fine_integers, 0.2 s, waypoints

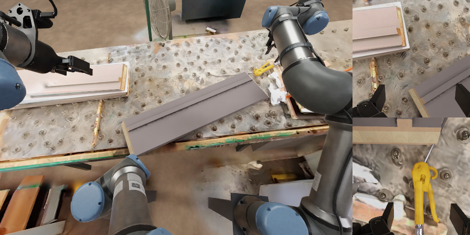R 821 -472 145, -1 2 -100, 86 51 0, 71. L 376 366 419, 47 -3 -88, 2 -100 4, 87. Camera 58 -4 766, 45 8 -89, 10 -99 -4
82078,-47175,14460,-15495,-27090,-199,7146,37642,36587,41939,30093,418,7536,8745

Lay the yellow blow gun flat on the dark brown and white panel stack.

84286,-47679,12828,-14133,-28011,-35,6639,37642,36588,41941,30093,418,7536,8746
